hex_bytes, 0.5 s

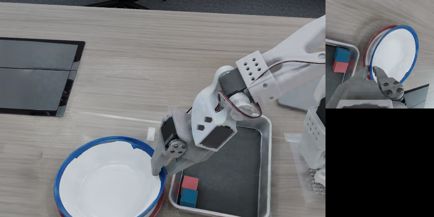R -15 423 312, -54 84 -9, -82 -55 -15, 3. Camera 490, 0 71 71, 100 0 0

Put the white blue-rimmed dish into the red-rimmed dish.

80B7C286582E8097EBC36
